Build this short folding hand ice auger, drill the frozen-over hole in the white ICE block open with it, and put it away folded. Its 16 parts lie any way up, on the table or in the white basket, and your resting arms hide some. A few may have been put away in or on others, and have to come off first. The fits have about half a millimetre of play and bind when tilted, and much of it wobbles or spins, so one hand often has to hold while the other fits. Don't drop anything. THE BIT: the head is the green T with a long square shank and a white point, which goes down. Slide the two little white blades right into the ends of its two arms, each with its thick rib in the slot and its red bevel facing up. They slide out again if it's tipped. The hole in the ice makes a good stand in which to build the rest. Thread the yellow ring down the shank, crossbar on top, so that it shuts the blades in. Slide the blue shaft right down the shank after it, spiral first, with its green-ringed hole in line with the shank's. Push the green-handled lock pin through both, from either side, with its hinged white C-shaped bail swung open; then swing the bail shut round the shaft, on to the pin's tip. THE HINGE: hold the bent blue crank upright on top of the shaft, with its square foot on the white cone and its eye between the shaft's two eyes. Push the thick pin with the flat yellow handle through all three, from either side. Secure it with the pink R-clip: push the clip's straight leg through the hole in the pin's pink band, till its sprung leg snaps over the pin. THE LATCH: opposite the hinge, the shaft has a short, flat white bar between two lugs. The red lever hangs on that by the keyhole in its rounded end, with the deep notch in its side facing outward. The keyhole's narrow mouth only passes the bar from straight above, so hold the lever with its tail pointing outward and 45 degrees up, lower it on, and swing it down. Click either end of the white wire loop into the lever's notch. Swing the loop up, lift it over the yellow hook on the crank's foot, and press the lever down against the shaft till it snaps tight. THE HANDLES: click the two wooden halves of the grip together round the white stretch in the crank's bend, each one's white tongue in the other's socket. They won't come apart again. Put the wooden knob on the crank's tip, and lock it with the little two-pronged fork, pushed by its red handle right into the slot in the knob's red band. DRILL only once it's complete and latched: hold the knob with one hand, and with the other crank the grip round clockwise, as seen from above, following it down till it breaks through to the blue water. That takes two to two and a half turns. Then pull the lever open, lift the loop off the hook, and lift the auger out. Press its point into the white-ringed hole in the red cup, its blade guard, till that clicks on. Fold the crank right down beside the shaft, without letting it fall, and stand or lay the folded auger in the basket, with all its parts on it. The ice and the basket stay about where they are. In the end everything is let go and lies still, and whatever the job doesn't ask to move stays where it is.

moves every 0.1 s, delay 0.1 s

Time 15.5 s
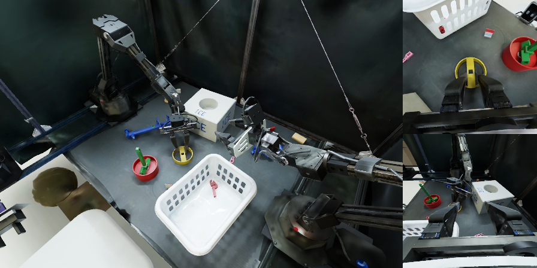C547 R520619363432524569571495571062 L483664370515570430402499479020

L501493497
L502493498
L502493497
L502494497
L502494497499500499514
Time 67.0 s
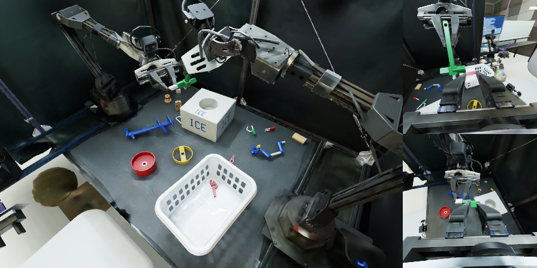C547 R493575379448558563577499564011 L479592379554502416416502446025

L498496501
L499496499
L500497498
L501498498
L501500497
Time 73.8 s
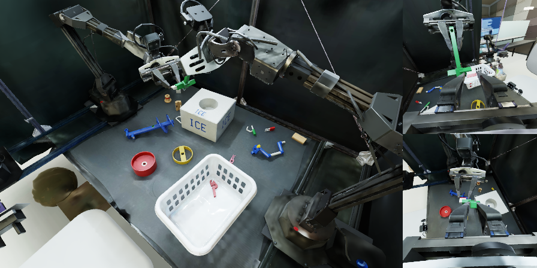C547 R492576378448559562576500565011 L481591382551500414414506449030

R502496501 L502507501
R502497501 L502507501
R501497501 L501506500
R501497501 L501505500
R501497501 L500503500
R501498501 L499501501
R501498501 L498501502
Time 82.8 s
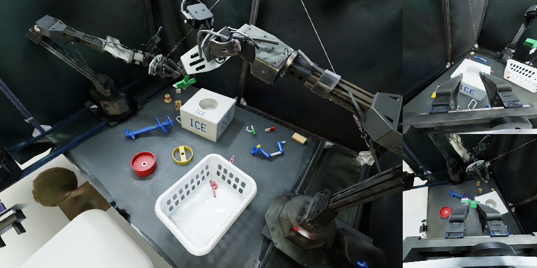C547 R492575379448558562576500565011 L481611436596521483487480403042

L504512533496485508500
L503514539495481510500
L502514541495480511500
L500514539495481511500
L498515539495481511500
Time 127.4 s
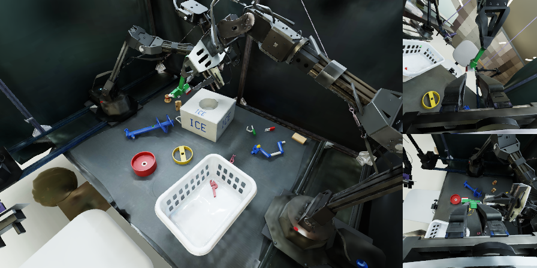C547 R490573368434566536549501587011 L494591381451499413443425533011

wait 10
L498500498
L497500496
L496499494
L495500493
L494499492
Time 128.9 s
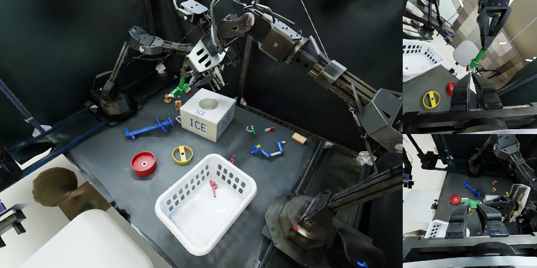C547 R490573368434566536549501587011 L494592381451499413443425533000

L493498491
L491496490
L490495490
L490494490
L490493490
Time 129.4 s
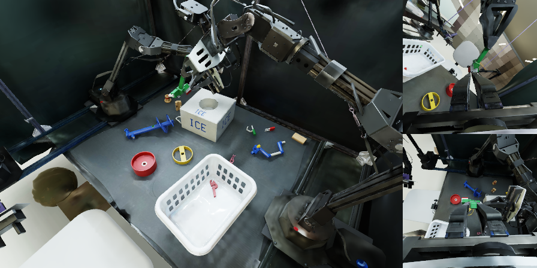C547 R490573368434566536549501587011 L494593379451498413444424533000

L491494492
L492494493
L492494494
L492494494
L492494494
L492494494
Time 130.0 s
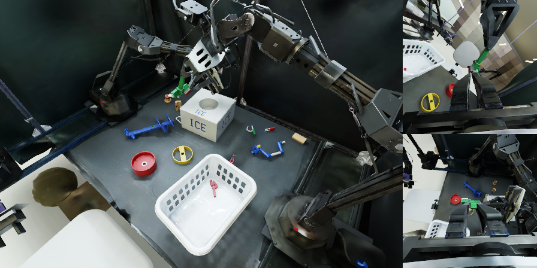C547 R489573368434566536549501587011 L493593378452498412443424533000

L493495495
L500500500500500500500
R501500502 L500500500
R502500503
R502500503
R502500502 L505500508
R502500502 L510500517
R501500502 L501500524502499500529
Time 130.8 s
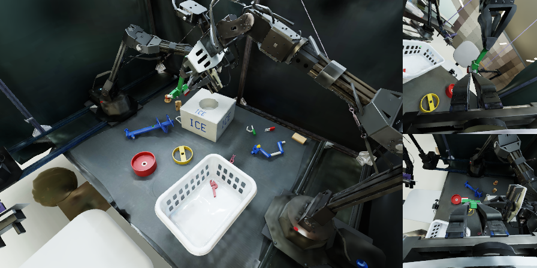C547 R489573368434566535548502588011 L492591378451499413442425533000

L493504528503497501529
R498500498 L480503517507494499520
R497500496 L471499504509493497500
R497499496 L467499494511492496500
R498500497 L464503490511493496500
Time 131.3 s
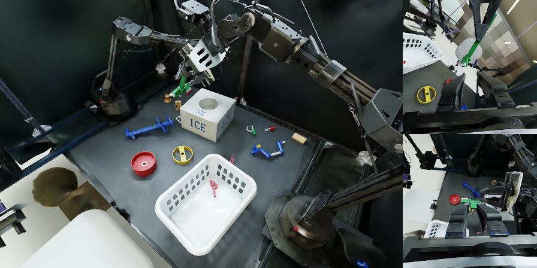C547 R490574369434566537550501587011 L484590382456508411439424524028

R498500497 L464506490511493495500
R498500498 L465508491511494494500
R498500498 L478508495508495497500
R499499498 L478512497508495496500
L474517498510494494500
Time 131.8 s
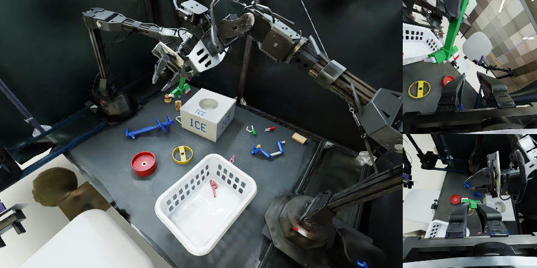C547 R490574369434566536549501587011 L469590377463524410431428509028

L470519497511494492500
R501505509499500499490 L470524499511495491500
R501510518499501497490 L472529502512494490500
R503511521499502497490 L479527504511495492500
R506514527499503496490 L485527505510496492500
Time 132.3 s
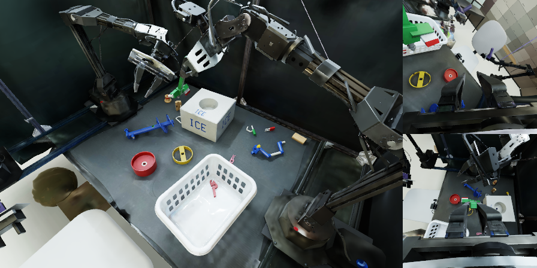C547 R489575371435567535549501587011 L453597376476543413420440492028

R508518532498504495490 L489531507511495491500
R508519533498504495490 L491531508510495492500
R510520534498503495490 L497532508510496492500
R511521534498503495490 L502533508511497491500
R512520533497503495490 L504532508511497491500
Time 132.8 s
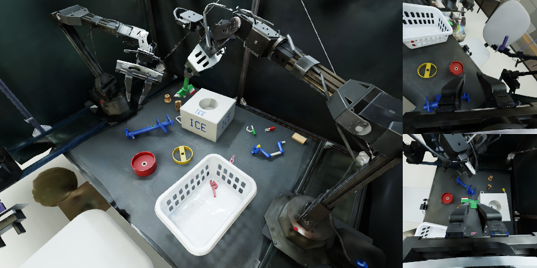C547 R491584384441572536552500585011 L446607378488558420412457481028

R513521533497503495490 L511533507511498491500
R514520533497503496490 L517534507512498491500
R515519531498504496490 L520533506512498492500
R516520529497503496490 L526535503512499493500
R517520529498503496490 L533537500512499494500
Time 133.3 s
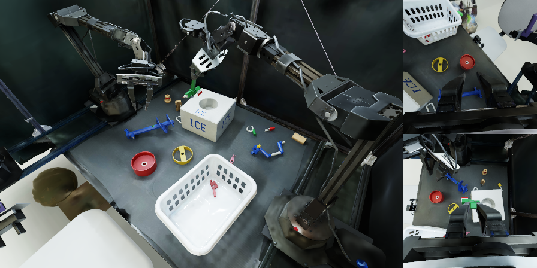C547 R495594398448578535555500583011 L449617380501571429406477476028

R518520529497503496490 L537537499512499494500
R519520529497503496490 L539534496511500495500
R519520527497503496490 L540533494510501496500
R520519526498503497490 L540534493510501497500
R515512517 L530526495507500498500
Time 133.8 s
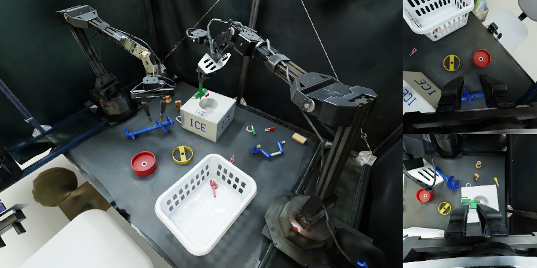C547 R502604410454583533558500581011 L462629378508580440403491476028

R514509515499502498490 L528527494506500499500
R515510516498502498490 L530532493506500499500
R516513517498501498490 L534536490507500499500
R515508513 L526528494505500500500
R511508508 L523529493505500500500
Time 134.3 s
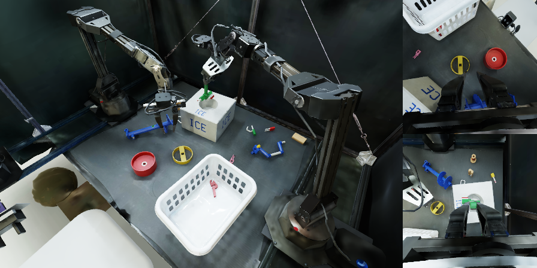C547 R507611417458585531560500580011 L473639374509584447403497478028

R506509504 L524533493505500500500
R505512501 L523534492504500500500
R505513500 L520530494504499501500
R506510499 L515521498503499501500
R505505499 L511519498
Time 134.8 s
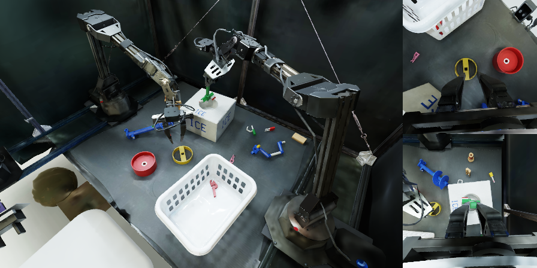C547 R508615419457585532560500580011 L479649370509586450402499480028

R506503498 L510520498
R506502498 L509520497
R506502498 L509518498
R505502499 L508517498
R505500499 L508516499
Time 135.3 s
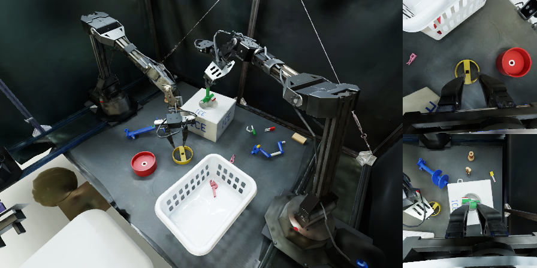C547 R508616419458585532560500580011 L481653368509587451402499480028

R503499499 L508516499
R501498499 L507517499
R500497499 L507514500
R500496499 L506511501
R500496499 L506509503
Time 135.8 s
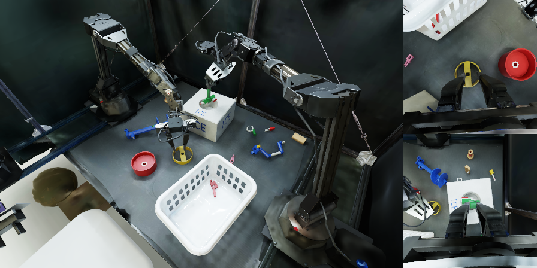C547 R509617419458585531560500580011 L481656367509587451402499480028

R500497500 L506509503
L506509503
L506509503
L505507503
L504504503
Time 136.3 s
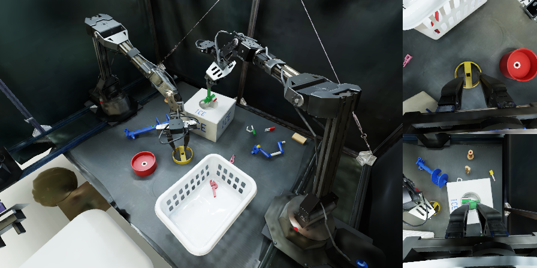C547 R509616419458585531560500580011 L482658366509587451402499480028

L502502503
L502501503
L501500502
hold
hold
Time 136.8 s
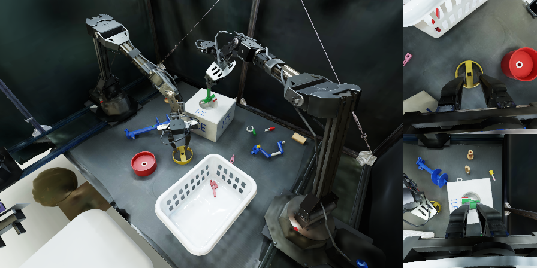C547 R509616419458585532560500580011 L483658367509587452402499479028

hold
R500499500501501500490
R500499500502502501490
R500503500
R500508500
R499508499
R499508499
R499509499
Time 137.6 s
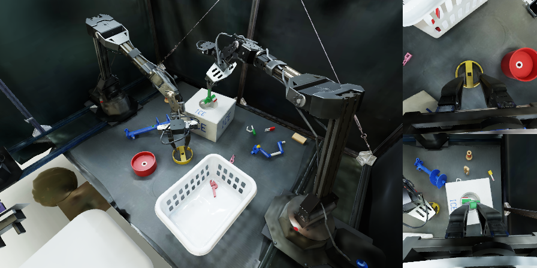C547 R509617419458584534561499579011 L483658367509587452402498479028

R499508499
R499508499
R499509499
R499508499
R499509499
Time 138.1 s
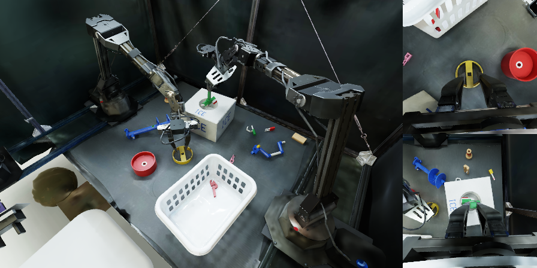C547 R510620419458584534562499579011 L483658367509587452402498479028

R499510499
R499509499
R499510499
R499511499
R499511499
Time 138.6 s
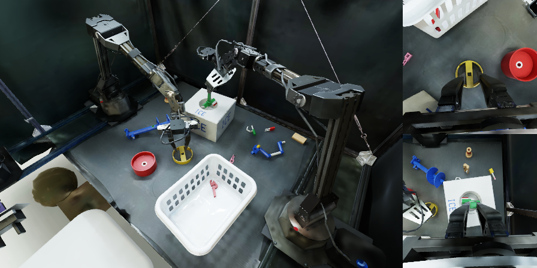C547 R510622419458584534562499579011 L483658367509587452402498479028

R499512499
R499513499
R499512499
R498513499
R498514499
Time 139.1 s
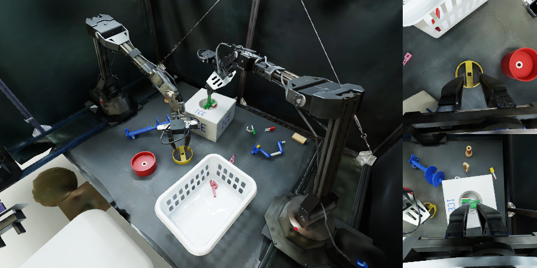C547 R510625419457584535562499578011 L483658367509587452402498479028

R498513499
R498515499
R499517499
R499517499
R499518499
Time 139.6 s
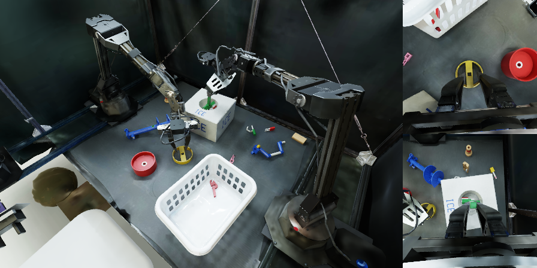C547 R510627419457583535562499578011 L483658367509587452402498479028

R499518499
R499517499
R499518499
R499519499
R499518499
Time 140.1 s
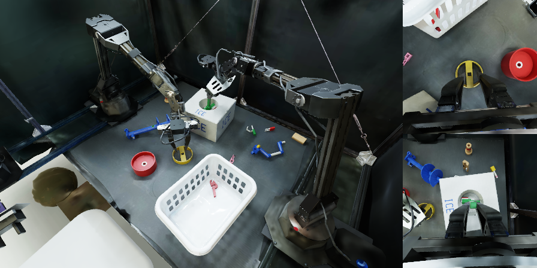C547 R510629419457583535562499578011 L483658367509587452402498479028

R499516499
R500500500500500500490
R500500500
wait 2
R499500500499499499490
R498499500
R498501501
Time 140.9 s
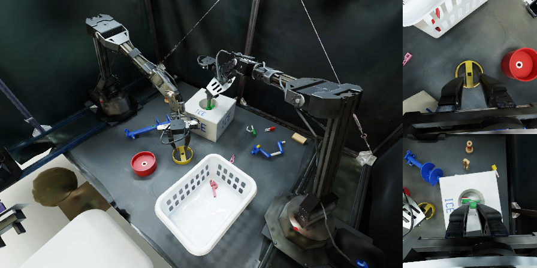C547 R510630418457584534562500579011 L483658367509587452402498479028

R499506502
R499507502
R499510501
R499514500
R499515500
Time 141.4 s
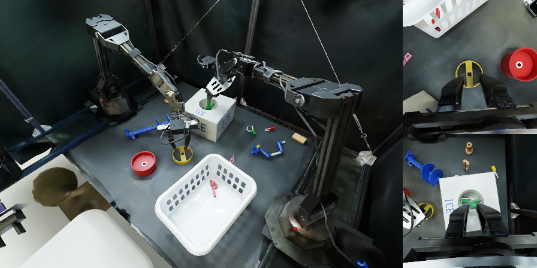C547 R509630418457583535562499579011 L483658367509587452402498479028

R499513500
R500500500500500500490
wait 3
R500500500500500499490
R500499500499499498490
R499502499
R499505500
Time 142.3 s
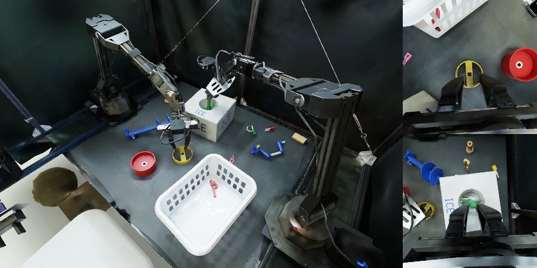C547 R509630418457583534561499579011 L483658367509587452402498479028

R499507500
R499510500
R500514499
R500514499
R500514499
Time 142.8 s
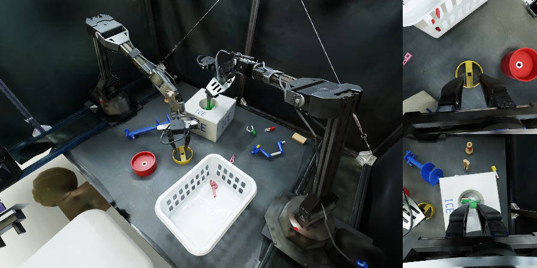C547 R509630418457583535561499579011 L483658367509587452402498479028

R500512499
R500512499
R500512499
R500511500
R500508500
R500507500
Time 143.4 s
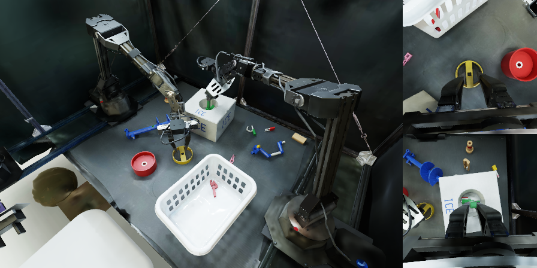C547 R509631418457583535561499579011 L483658367509587452402498479028

R500507500
R500507500
R500508499
R500508499
R500507499
R500507499499500499516
R500507499499500499516
R501507499499500499512
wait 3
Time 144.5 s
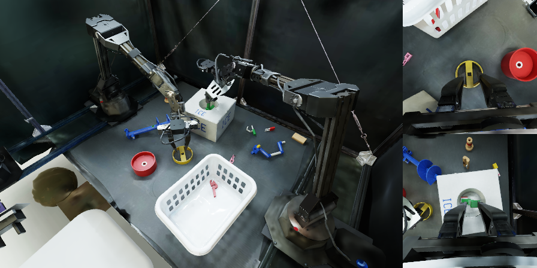C547 R509634418458584534561499579025 L483658367509587452402498479028

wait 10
L503506498
L503511496501500499500
L504512495
L503511494
L502509493
L501508492
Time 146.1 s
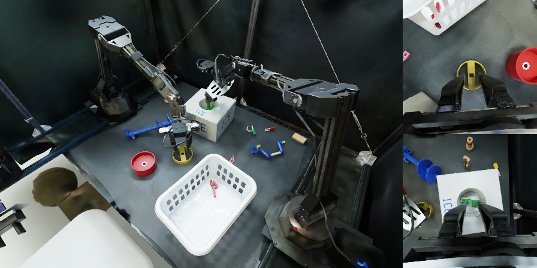C547 R509634418458584534561499579025 L484662367510587452403499478028

L500507491
L499508491
L499506492
L499503493
L498501494
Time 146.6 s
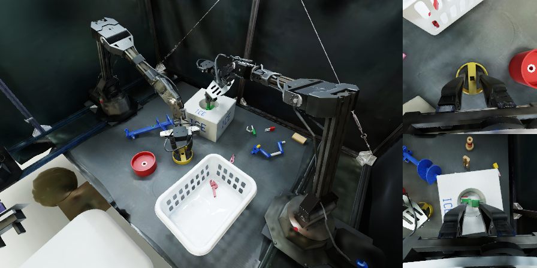C547 R509634418458584534561499579025 L485665365510587453403499477028

L498501495
L499501495
L498501496
L499500496
L499501498
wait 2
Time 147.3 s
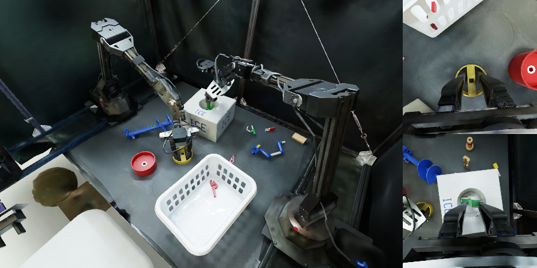C547 R509634418458584534561498579025 L484665364510587452402499479028

hold
L500500500500499500472
L500500500500499500472
L500500500500500500481
L499500500500500500481
L499500500500500500481
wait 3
R504492497 L499491501
R507485494 L500482501
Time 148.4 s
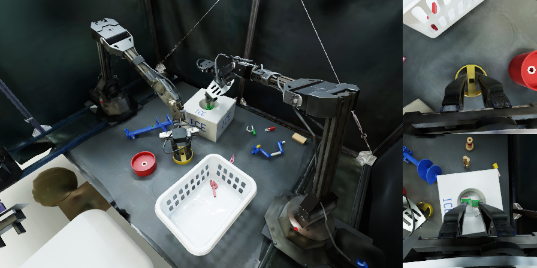C547 R509633418458584534561498579025 L484665364510587452402500479019

R511480491500500500535 L501469505499503500490
R515479490499501501535 L505458508498506498490
R519482490497503504521 L509454514497508498490
R523486490496505507500 L512454520497510498490
R524488489495505509500 L512454522497511498490
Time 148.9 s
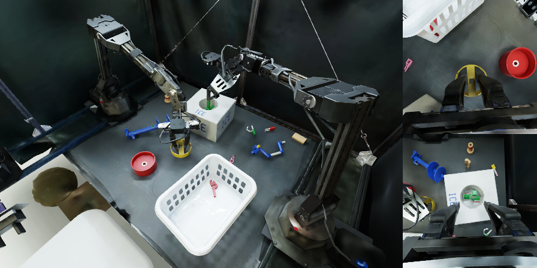C547 R514624414456583534562501579059 L483654367504587451401497487019

R522492490495506510500 L512454523497512498490
R520495492495507512500 L512455523497512498490
R518498492495507512500 L512455524497512498490
R512500496497505508500 L510467517498507497490
R511501497498505508500 L509468518498508497490
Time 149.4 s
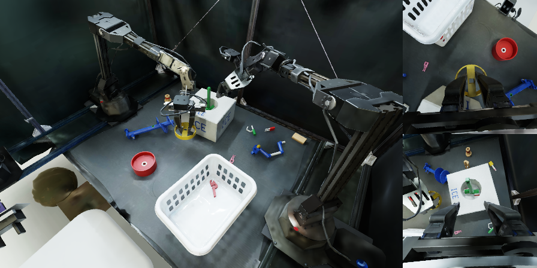C547 R523619410446577534567515572059 L487639376494585448400496505019

R513502497497506510500 L510465520498511497490
R516501497497508512500 L512460526497512497490
R513502499497507508500 L510473521498507498490
R512502500498507508500 L510476522499507498490
R512503499498507509500 L510474524499511498490
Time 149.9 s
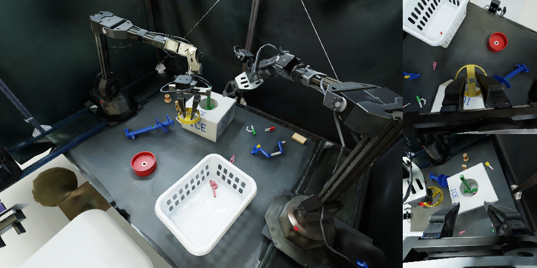C547 R528618409440570537571526566059 L491627384489584448402499520019

R516502500497509511500 L512470529498513499490
R513503501497507507500 L510480523499507499490
R511504501498506506500 L510482525499507499490
R510505500499506506500 L511480527499510499490
R512504500498507507500 L513476534498512499490
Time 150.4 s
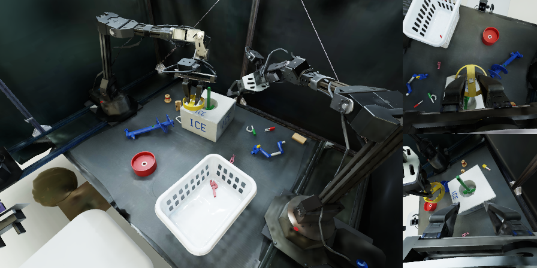C547 R533617408436564542573535558059 L494617393482584449407501536019

R510504501498505505500 L510483526499507499490
R506504502499503503500 L511486527499508499490
R502505501 L512487530499511499490
R501506501 L514486535499512499490
R501506501 L511489529499507499490
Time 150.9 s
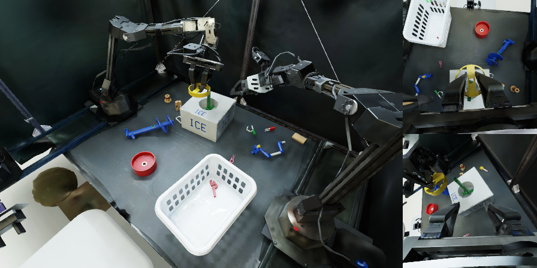C547 R536617408435561546575538554059 L499611405474583451414503550019

R501506501 L510495525499505499490
R501505500 L510498521499506499490
R501505500 L510499520499505500490
R501504501 L509499519499504500490
R500503500 L507499516499503499490
